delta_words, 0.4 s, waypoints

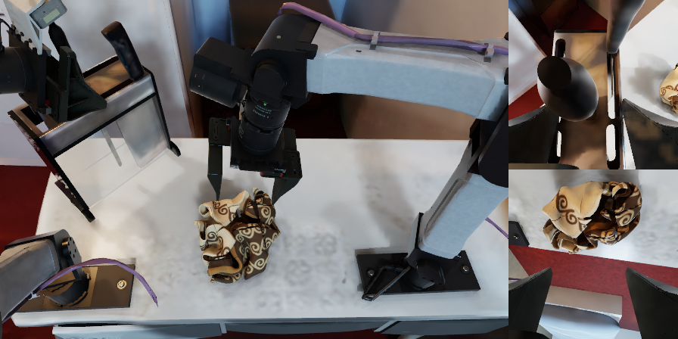R 1 491 294, -17 99 -1, 99 17 3, 87. L -251 392 416, 60 47 65, 74 -2 -67, 72. Camera 653, 2 82 57, 100 -3 0

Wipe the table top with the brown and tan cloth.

R right 41 up 10 away 53 tipaway 2 ccw 1 tipleft 1 open 1 L right 5 up 4 away 1 cw 2 close 14
